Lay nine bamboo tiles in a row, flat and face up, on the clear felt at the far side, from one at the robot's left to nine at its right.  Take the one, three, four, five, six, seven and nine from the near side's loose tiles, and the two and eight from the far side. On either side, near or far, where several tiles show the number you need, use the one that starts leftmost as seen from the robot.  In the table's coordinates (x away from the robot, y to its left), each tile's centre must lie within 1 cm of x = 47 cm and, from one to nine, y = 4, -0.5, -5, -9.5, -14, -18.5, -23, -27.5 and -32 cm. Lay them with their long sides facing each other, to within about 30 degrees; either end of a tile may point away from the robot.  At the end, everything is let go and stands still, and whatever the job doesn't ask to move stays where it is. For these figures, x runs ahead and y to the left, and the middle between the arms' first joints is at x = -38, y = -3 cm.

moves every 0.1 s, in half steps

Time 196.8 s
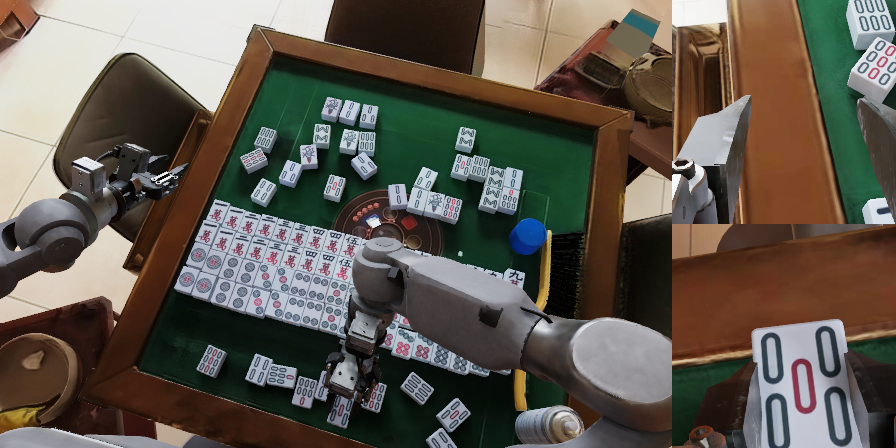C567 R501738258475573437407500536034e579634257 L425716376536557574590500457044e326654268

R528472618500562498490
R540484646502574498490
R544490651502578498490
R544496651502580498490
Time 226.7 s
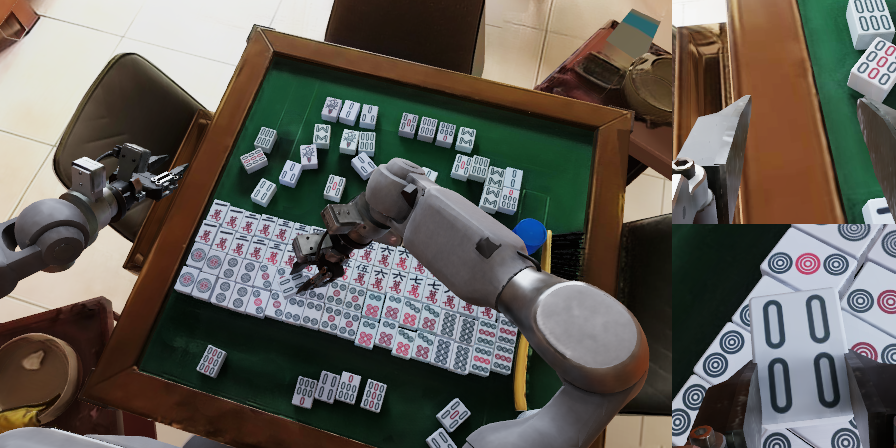C567 R481735320440577479467501594034e571637267 L425716376536557574590500457044e326654268

R564498624502574500490
R566500624502574500490e538522462
R566502622500574500490e532528468
R560500619500574502490
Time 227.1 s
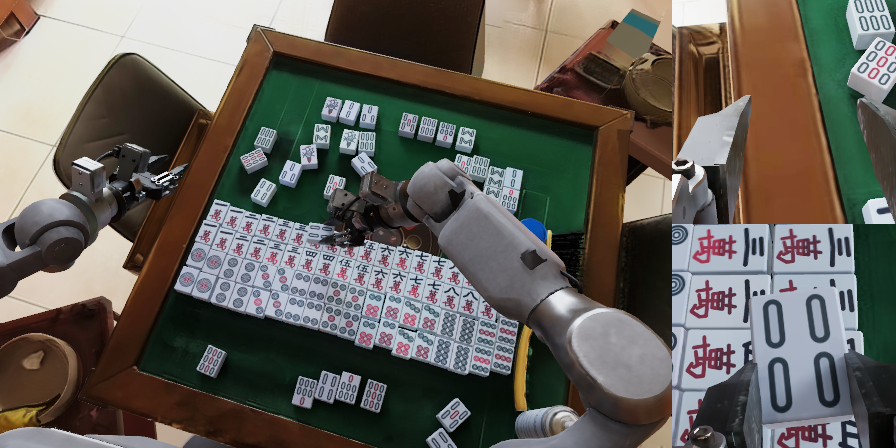C567 R495735346439578514522500598034e578641260 L425716376536557574590500457044e326654268

R558498619500574502490
R560498617500574500490
R560500617502572500490
R558500619502572500490
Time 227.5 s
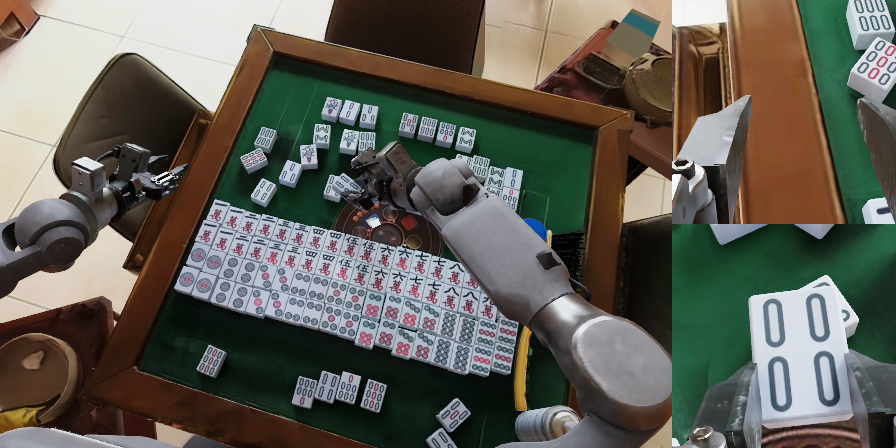C567 R509735372456578545571500571034e578646260 L425716376536557574590500457044e326654268

R556502619500572500490
R550500619500570502490
R550502619500572502490
R552506621500572500490e420520576
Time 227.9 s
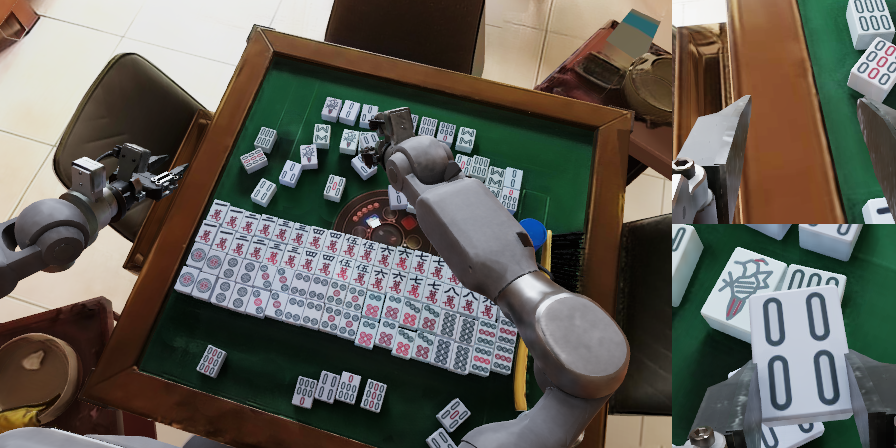C567 R522735397485578561597501523034e569653270 L425716376536557574590500457044e326654268

R550510621500572500490e395518587
R554514615502568496490
R550520607502562498490
R529542566500540500490
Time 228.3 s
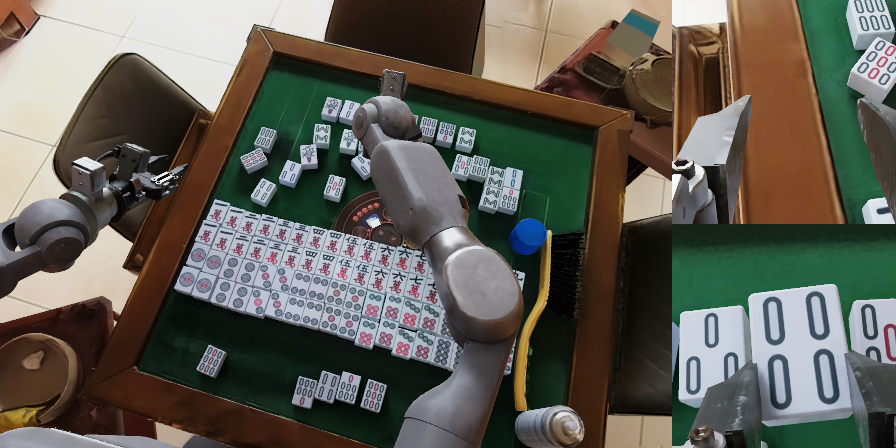C567 R532739418514578562598500478034e546659285 L425716376536557574590500457044e326654268

R514552531500520500490
R510552509500508500490
R508542502
R500528500
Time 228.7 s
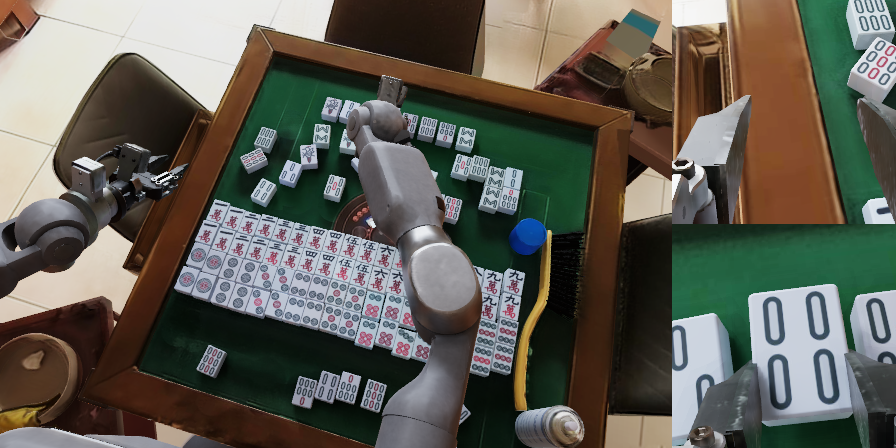C567 R534748420518578561596500472034e537665288 L425716376536557574590500457044e326654268

R500518500
R500510500
R500504502
R500502502
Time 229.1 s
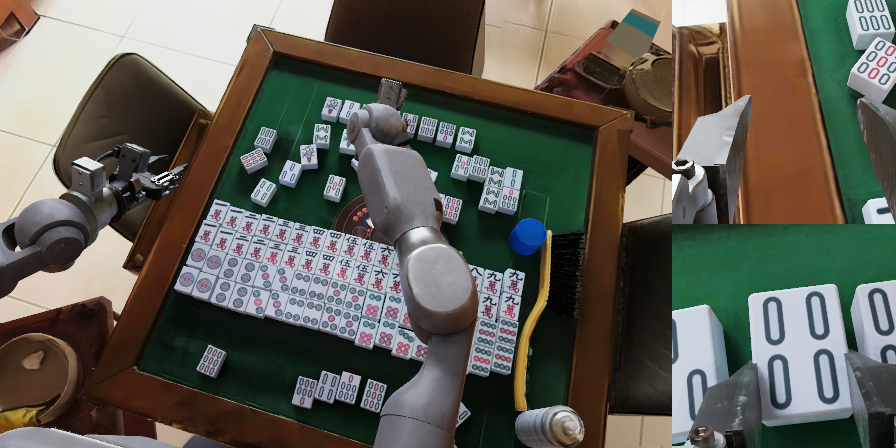C567 R534749420518578561596500472034e536666288 L425716376536557574590500457044e326654268

R498502500
R498502500500500500514
R500502500500500500508
R500502500500500500505
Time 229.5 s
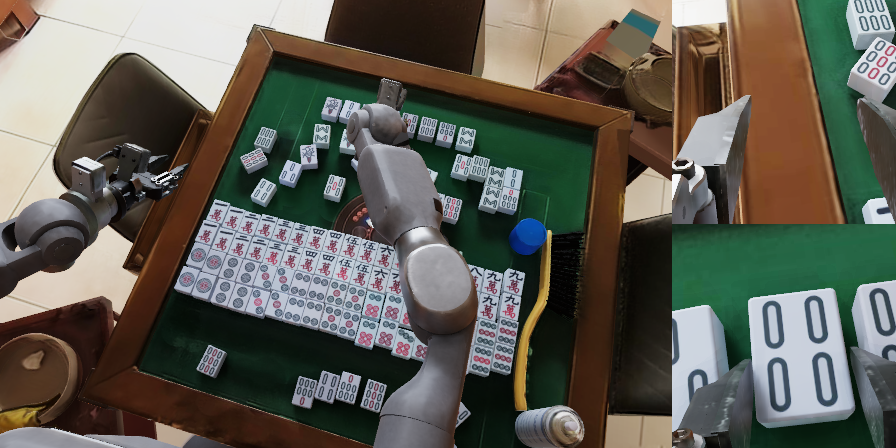C567 R534749421518578561596500472041e536666288 L425716376536557574590500457044e326654268

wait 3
R498494500
R498484500
R496458496500496500500
R494436492500492500500
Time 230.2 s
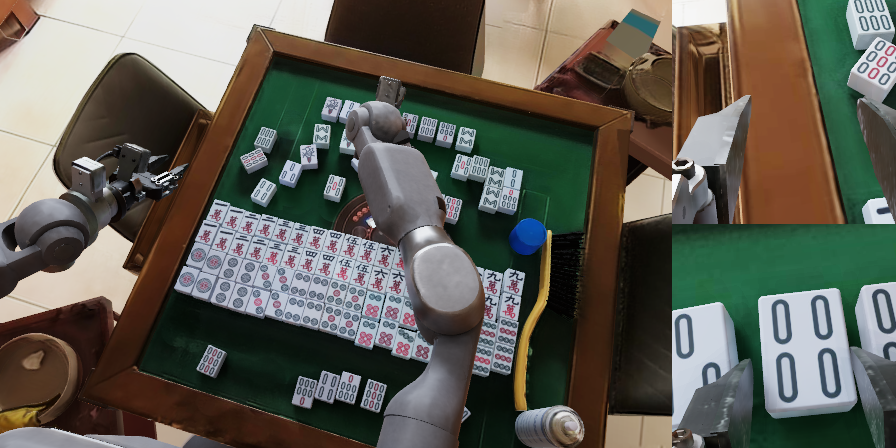C567 R533745419516578560597500474042e541663286 L425716376536557574590500457044e326654268

R470434458502470500511
R442446425500448500511
R428466392498432500508
R420476382498426500500e598426433
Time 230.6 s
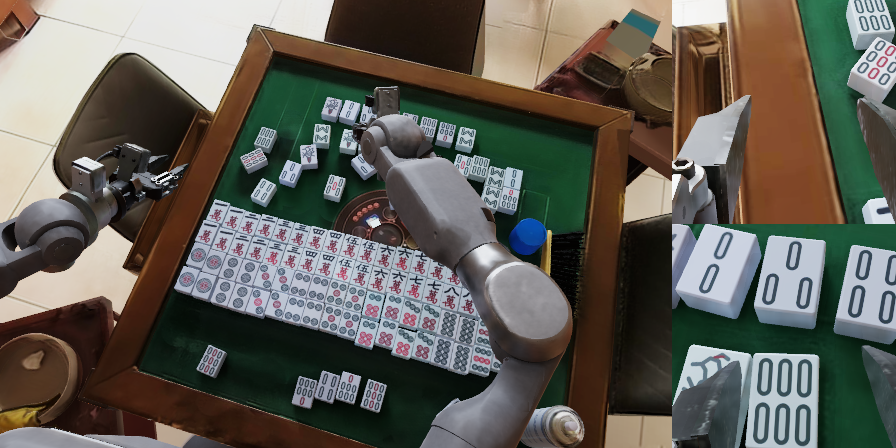C567 R520736404491578562599501513051e561653277 L425716376536557574590500457044e326654268

R421488374498426500500e573426440
R428490378498426496500
R428496378498428498500
R426496382498428500500
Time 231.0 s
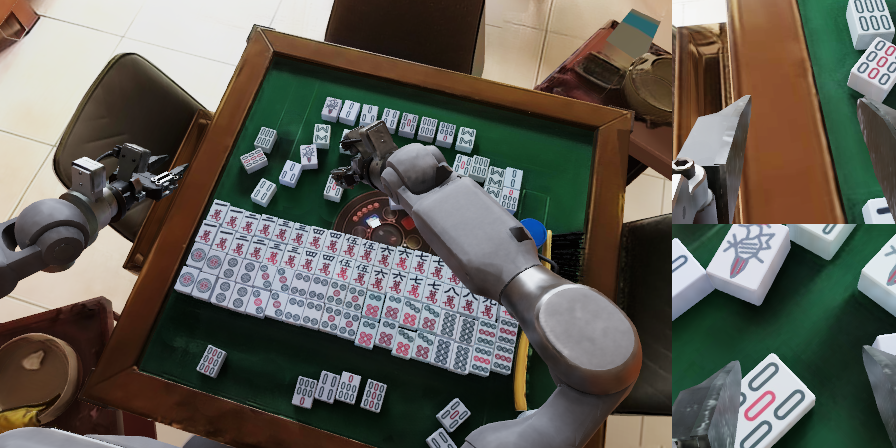C567 R502735379460578547577500564051e571642268 L425716376536557574590500457044e326654268

R426500380498428498500
R426498384500428498500
R424498382500428498500
R426500384500428498500
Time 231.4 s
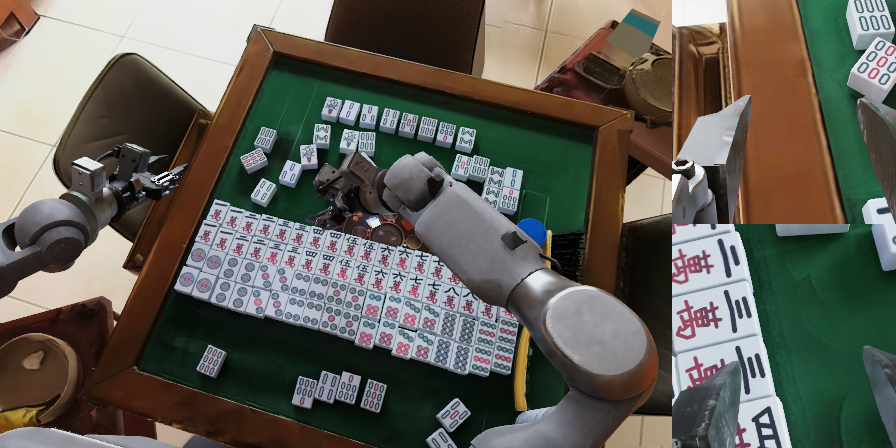C567 R486735354442579520533500595051e571636267 L425716376536557574590500457044e326654268

R420498384500426498500
R420498384500426498500
R418498384500426498500
R418500384500426498500e454506540
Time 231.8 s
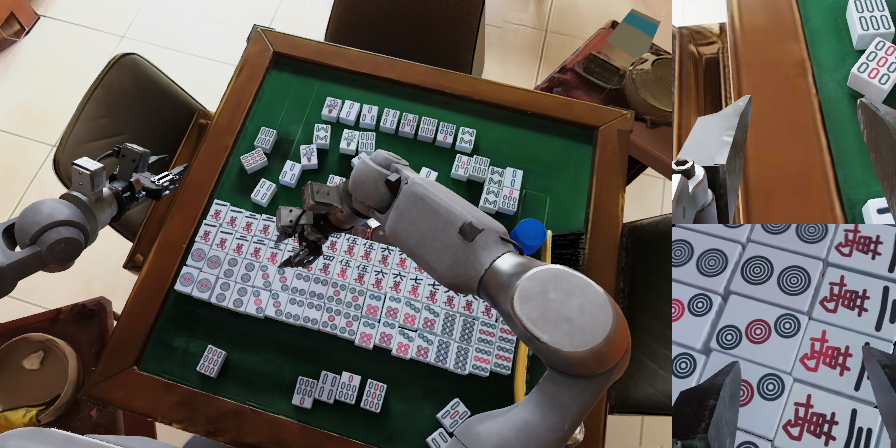C567 R471735329441580487478500598051e563634273 L425716376536557574590500457044e326654268

R418502384500426498500e448512543
R412500383500426502500
R412504381500424500500
R414508381500424500500
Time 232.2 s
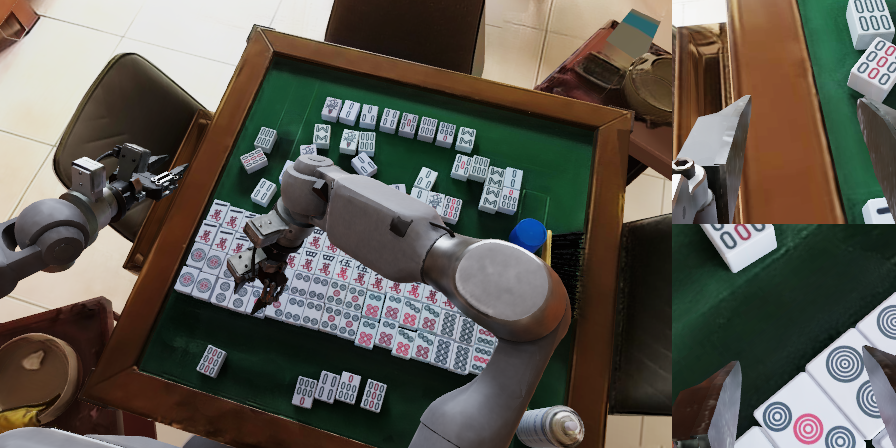C567 R455736304458580459430500572051e550636282 L425716376536557574590500457044e326654268

R418518388500430500500e411532547
R425526394500434500500e412544541
R446526429500458502500
R470524466500482502500
